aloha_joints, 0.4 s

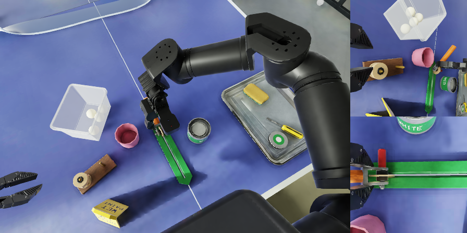R joints -99 -26 118 -81 5 -34 64, 451 -73 47, 1 -1 -100, -1 100 -1, 33. L joints -40 91 -50 -96 47 1 -68, 400 346 150, 14 -70 -71, -98 -19 0, 34. Camera 145 5 756, 39 -20 -90, -45 -89 0
[-0.692, 1.587, -0.873, -1.676, 0.819, 0.025, -1.183, 0.31, -1.725, -0.462, 2.065, -1.420, 0.089, -0.587, 1.122, 0.30]

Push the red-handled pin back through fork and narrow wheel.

[-0.692, 1.587, -0.873, -1.676, 0.819, 0.025, -1.183, 0.31, -1.738, -0.498, 2.069, -1.511, 0.089, -0.533, 1.134, 0.00]
